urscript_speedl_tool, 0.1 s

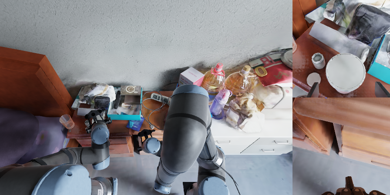R -23 1008 403, -13 93 34, 96 3 29, 0. L -310 816 482, -33 72 61, 88 0 48, 87. Camera 1299, -1 77 64, 100 2 0

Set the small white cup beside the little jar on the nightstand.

speedl(in_tool([0.000, 0.000, 0.000, 0.00, 0.00, 0.00]), a=5) # right
rq_move(255) # right
speedl(in_tool([0.007, -0.003, -0.013, 0.01, -0.04, -0.03]), a=5) # left
rq_move(0) # left
